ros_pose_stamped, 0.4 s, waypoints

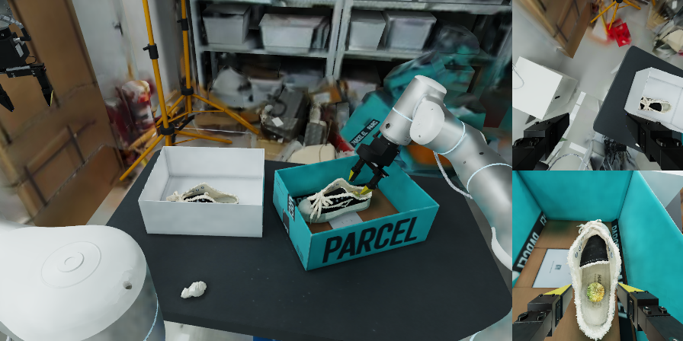R 954 -169 91, -23 38 -90, 87 49 -1, 64. L 714 721 425, 1 -3 -100, 46 -89 3, 84. Camera 64 5 830, 77 15 -63, 19 -98 0
right_pose: {position: {x: 0.9539, y: -0.1688, z: 0.0909}, orientation: {x: -0.492, y: -0.840, z: -0.110, w: 0.201}}
right_gripper: {position: 0.0635}
left_pose: {position: {x: 0.7136, y: 0.7212, z: 0.4246}, orientation: {x: 0.972, y: 0.235, z: 0.003, w: 0.014}}
left_gripper: {position: 0.0844}

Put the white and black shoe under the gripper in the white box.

right_pose: {position: {x: 0.9446, y: -0.1507, z: 0.1245}, orientation: {x: -0.491, y: -0.854, z: -0.085, w: 0.152}}
right_gripper: {position: 0.0837}
left_pose: {position: {x: 0.7135, y: 0.7213, z: 0.4245}, orientation: {x: 0.972, y: 0.234, z: 0.003, w: 0.014}}
